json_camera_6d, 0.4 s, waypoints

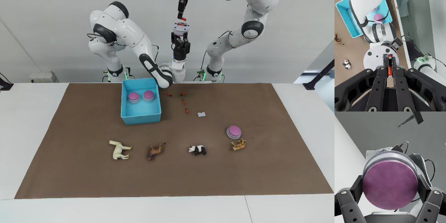R 69 -413 798, -3 -57 -82, 53 69 -49, 79. L 63 -466 770, -18 57 80, 23 -77 59, 10. Camera 891, 2 -58 -81
{"right": {"position": [0.069, -0.413, 0.798], "rotation": [-0.850, 0.448, -0.278, 0.526, 0.692, -0.494], "gripper": 0.079}, "left": {"position": [0.063, -0.466, 0.770], "rotation": [-0.956, -0.295, -0.004, 0.235, -0.769, 0.594], "gripper": 0.010}}

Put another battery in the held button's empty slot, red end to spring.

{"right": {"position": [0.076, -0.405, 0.798], "rotation": [-0.849, 0.451, -0.276, 0.528, 0.694, -0.489], "gripper": 0.039}, "left": {"position": [0.065, -0.444, 0.773], "rotation": [-0.948, -0.318, 0.007, 0.265, -0.777, 0.572], "gripper": 0.000}}
